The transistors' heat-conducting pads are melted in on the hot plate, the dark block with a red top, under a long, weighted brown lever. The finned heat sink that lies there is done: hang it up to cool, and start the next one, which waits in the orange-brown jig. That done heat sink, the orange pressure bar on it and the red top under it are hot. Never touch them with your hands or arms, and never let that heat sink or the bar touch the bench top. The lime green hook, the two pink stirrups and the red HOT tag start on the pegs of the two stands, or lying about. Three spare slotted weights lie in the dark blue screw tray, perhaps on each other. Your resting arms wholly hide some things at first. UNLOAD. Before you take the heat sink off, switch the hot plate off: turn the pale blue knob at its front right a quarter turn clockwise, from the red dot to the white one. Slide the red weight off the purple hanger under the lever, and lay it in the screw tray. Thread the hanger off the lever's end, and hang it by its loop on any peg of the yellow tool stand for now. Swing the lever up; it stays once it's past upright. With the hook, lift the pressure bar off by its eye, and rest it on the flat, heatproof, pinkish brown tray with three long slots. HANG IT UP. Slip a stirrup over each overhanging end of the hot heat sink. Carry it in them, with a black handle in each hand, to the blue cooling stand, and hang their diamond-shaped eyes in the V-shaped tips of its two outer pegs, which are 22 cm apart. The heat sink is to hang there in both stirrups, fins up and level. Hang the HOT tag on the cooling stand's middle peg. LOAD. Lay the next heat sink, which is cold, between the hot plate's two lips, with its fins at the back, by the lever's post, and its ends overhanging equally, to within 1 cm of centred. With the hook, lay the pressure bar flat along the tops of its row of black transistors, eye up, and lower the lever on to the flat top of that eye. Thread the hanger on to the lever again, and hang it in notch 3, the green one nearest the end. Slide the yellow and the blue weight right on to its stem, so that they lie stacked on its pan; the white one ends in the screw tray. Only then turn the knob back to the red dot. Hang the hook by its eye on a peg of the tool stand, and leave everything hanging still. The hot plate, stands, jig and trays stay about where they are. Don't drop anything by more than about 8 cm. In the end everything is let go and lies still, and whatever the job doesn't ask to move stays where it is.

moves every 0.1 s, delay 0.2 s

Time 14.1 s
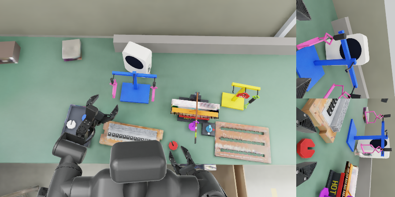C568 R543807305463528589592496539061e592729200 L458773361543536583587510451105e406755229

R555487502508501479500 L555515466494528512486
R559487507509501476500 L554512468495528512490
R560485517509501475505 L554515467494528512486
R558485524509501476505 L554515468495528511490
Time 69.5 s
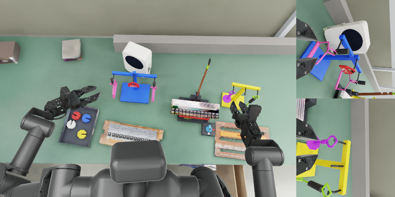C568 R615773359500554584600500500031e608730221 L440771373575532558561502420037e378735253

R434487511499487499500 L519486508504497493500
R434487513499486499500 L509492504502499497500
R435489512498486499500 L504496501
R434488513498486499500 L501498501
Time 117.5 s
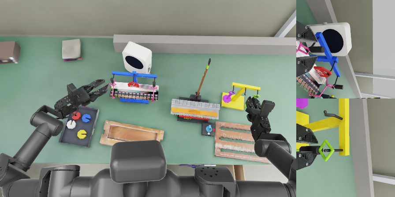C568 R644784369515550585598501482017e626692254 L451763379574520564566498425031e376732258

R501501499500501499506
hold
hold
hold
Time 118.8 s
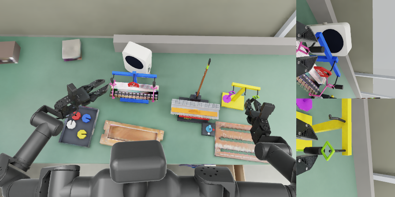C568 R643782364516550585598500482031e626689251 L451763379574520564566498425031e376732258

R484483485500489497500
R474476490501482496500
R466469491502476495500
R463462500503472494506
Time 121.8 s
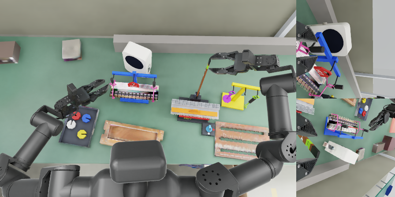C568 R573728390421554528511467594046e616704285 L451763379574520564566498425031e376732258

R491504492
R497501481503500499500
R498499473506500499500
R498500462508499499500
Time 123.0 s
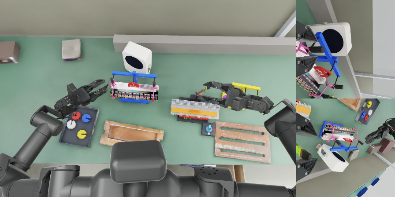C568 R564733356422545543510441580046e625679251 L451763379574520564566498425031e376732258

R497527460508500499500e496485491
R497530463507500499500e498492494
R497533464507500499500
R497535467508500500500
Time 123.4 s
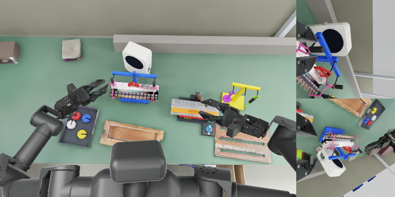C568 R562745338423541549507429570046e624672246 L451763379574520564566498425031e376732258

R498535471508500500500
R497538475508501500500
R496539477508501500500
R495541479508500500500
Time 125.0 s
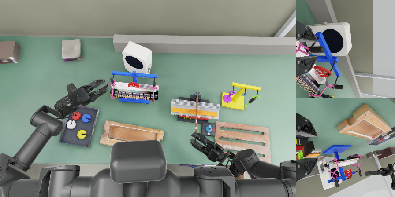C568 R560791318424523561505409541046e625699255 L451763379574520564566498425031e376732258

hold
R507498493
R515496487
R524495481
R528494479
R524495486499502500500
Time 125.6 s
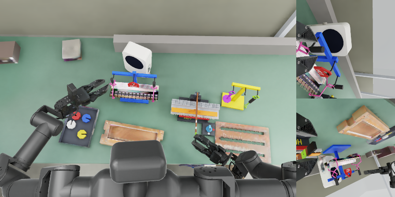C568 R564789315424522561506409540046e626697254 L451763379574520564566498425031e376732258

R518496493499503501500
R514495505496507504500
R515495513494511507500
R518493522492516511500
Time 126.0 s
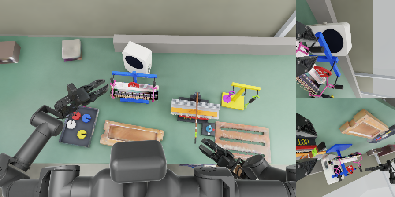C568 R572787310426522564509409541046e626694252 L451763379574520564566498425031e376732258

R521491528489520514500
R521491530488521515500
R522490530489521516500
R521490529489521516500
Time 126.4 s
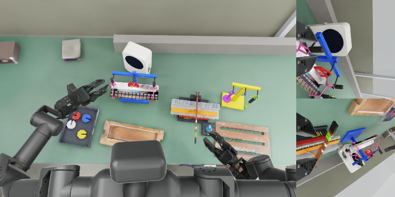C568 R581783323444519580541422547046e626694252 L451763379574520564566498425031e376732258

R520491528489520515500
R519490526489520514500
R518489527490519514500
R517488527491518514500
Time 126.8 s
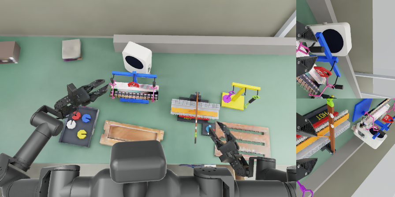C568 R591779335467523591571442541046e626692251 L451763379574520564566498425031e376732258

R517488527491518514500
R516487527491518514500
R515486527492518513500
R514486527492517513500
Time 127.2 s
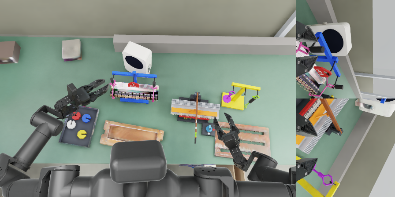C568 R599777346487533594590464525046e626687249 L451763379574520564566498425031e376732258

R513486528492516513500
R514485528493516512500
R513484528494516512500
R512484526494515511500
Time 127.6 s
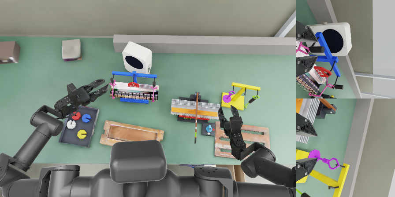C568 R606774354503544590598482506046e626683248 L451763379574520564566498425031e376732258

R510484526494513511500
R508486520496510508500
R504488516499506505500
R502494508500503502500
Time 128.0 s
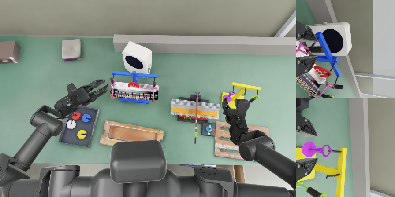C568 R612771363514555582599497485046e626682249 L451763379574520564566498425031e376732258

R501496504
R500498502
R500498502
R500498502
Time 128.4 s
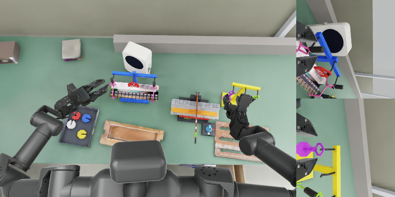C568 R613769366516556581598500481046e626682249 L451763379574520564566498425031e376732258

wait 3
R502506509
R503513518
R503514520
R502511519
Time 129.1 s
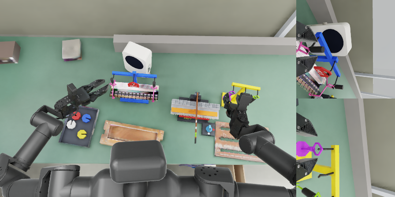C568 R613771368516556581598500481046e626684251 L451763379574520564566498425031e376732258

R501506511500500500460
R499501504500500500460
R500499501500500500464
R500499500500500500469
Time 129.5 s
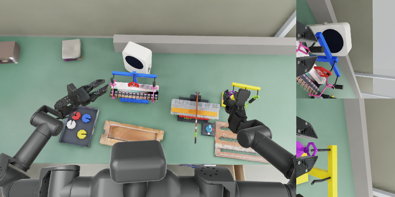C568 R614775374516556581598500481035e626690255 L451763379574520564566498425031e376732258

R500499500500500500468
R500499500500500500469
R500494500
R500488500
R499487495
R499490490
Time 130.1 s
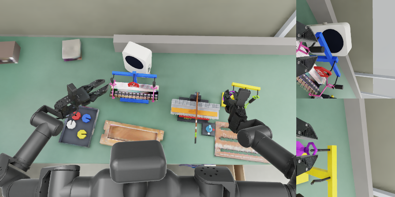C568 R614773374516556581598500481033e626689255 L451763379574520564566498425031e376732258

R498496482
R497500477
R498503483
R500503493
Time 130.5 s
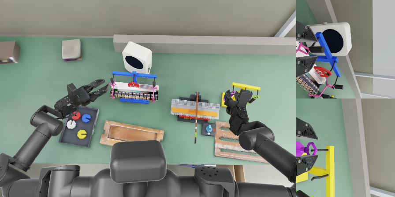C568 R613769370516555582598500481033e626685252 L451763379574520564566498425031e376732258

R500502498
R500501498
R500501498
R500502498
R501501498
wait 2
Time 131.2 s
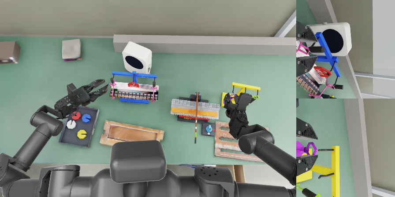C568 R613770367516556581598500481033e626683250 L451763379574520564566498425031e376732258

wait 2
R496500491
R492500482500499500490
R484503465500498500490
R479505452500498500490
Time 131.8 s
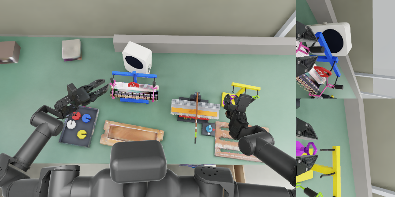C568 R612769365516556582598500481033e626682249 L451763379574520564566498425031e376732258

R474512443498498501490
R472514441498498500490
R471517440
R470519440498499501490
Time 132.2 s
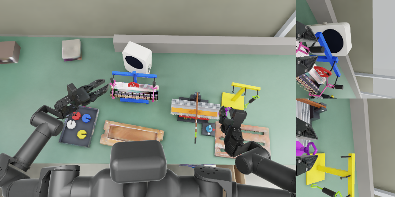C568 R603770347514554583599500484033e625676245 L451763379574520564566498425031e376732258

R469521440497498502490
R469521441497498501490
R470520444
R469519447
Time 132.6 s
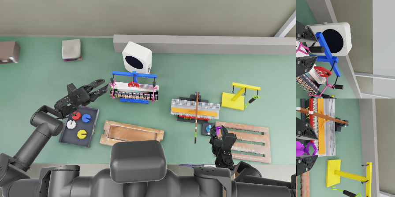C568 R589776321512554583599499487033e625680245 L451763379574520564566498425031e376732258

R472517458498499501490
R473516468
R474515480
R473515487
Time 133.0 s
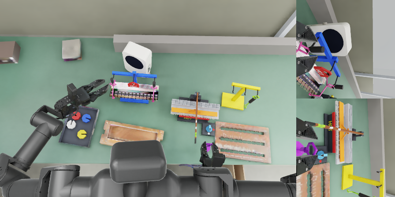C568 R579781305511555583599499487033e626690247 L451763379574520564566498425031e376732258

R472515498500498501490
R472517505
R478513509
R483509511
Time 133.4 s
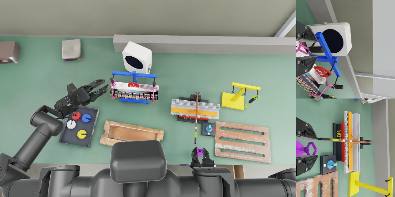C568 R569787301510556582599499488033e625703250 L451763379574520564566498425031e376732258

R492504507
R497501504
R500500502
R499500502
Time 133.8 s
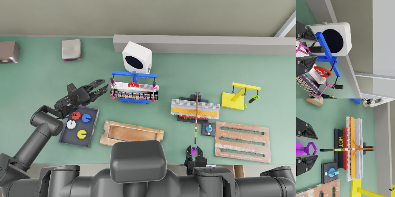C568 R564791303509556582599500489033e623710253 L451763379574520564566498425031e376732258

R499500502
R499499502
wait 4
R501500507
R503501514
R503499520
R503498523
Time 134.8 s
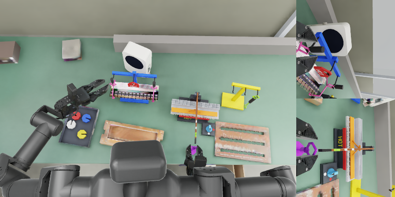C568 R564791305509556582599500489033e623710253 L451763379574520564566498425031e376732258

R502497525
R503498525
R502499523
R503500521
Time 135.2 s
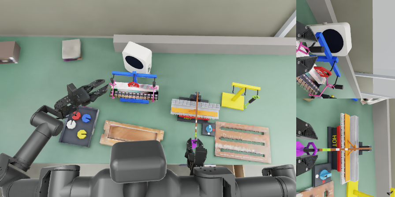C568 R565791315509556582599500489033e624709255 L451763379574520564566498425031e376732258

R502504512
R500507504
R499506500499500500516
R500503499499500500516
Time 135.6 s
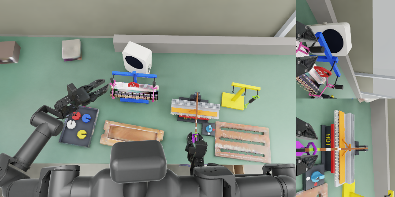C568 R566792321510555583599500489033e624708256 L451763379574520564566498425031e376732258

R500503499499500500514
R499501499500500501506
hold
hold
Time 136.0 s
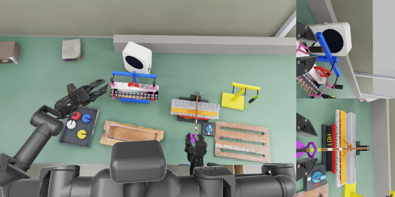C568 R566793321510556582599500488046e623709256 L451763379574520564566498425031e376732258

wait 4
R499500490 L495504493499500501500
R498500480 L490509487
R497502467 L482517475498499503500
R496502460 L476524465497498504500
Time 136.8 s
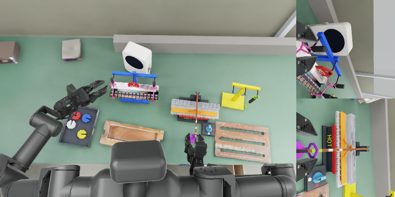C568 R565793319509555583599500489047e623710256 L449764377574521564566498425031e375730256

R497503461 L471530458496498504511
R499503467 L469533454495498504511
R503497480 L468535453494499505514
R508493489499499500500 L469535453494499505509
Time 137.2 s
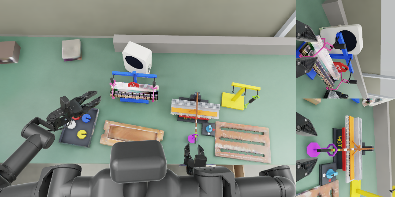C568 R564792305509555583599500489047e623711253 L439772364571526565568499427036e369720249

R517482496499498499500 L467536453495498505512e492470495
R525476499 L467536452495498505509e494474501
R528476504500499499500 L467536452494498505512
R527480507 L468536452494499505509
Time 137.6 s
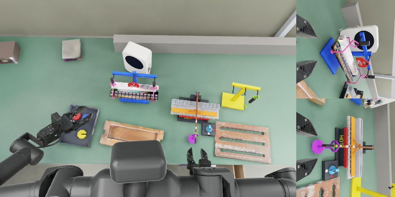C568 R568788301507556582600500491047e625704250 L426784346568534565570500428051e365707246

R527487513500499499500 L469537451494499505509e502504475
R526491519500498500500 L467535452494498505505e504511459
R525496525 L469525464496497504500
R525501528501499498500e499487504 L476519471498498504500
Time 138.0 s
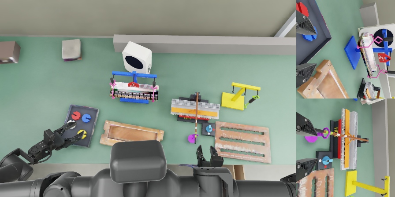C568 R578782304505558582600501494047e626688247 L413798327564543563571499429062e364703244

R517502524e500494506 L484514479499499503500
R512503517 L488512484
R506502509 L494504494
R502499504 L498501499
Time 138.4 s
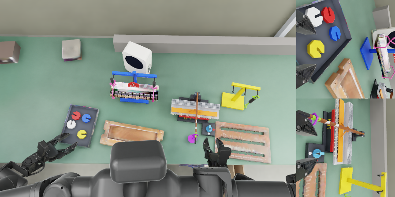C568 R586783313504557582600500495047e626682247 L405805316561548563572500431063e366705236

R500499502
R500499502
R500499502
R500499502
R501499501
hold
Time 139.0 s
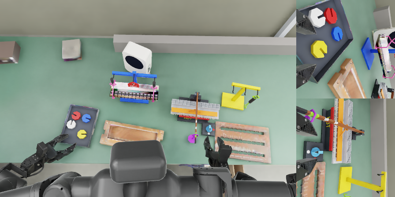C568 R587783314504557582600500495047e626682247 L404806315561548563572501431063e366706235

hold
L508506509
L516513517
L520513522
L520512523
L517511520
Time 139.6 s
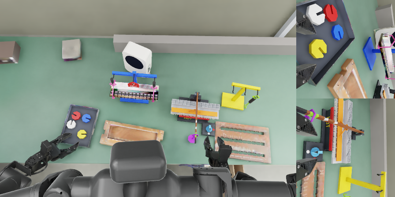C568 R587783314504557582600500495047e626682247 L408810318560549563572501431063e368711234

L515510517
L508506509499500500460
L502502503499499500460
L500500500500500500460
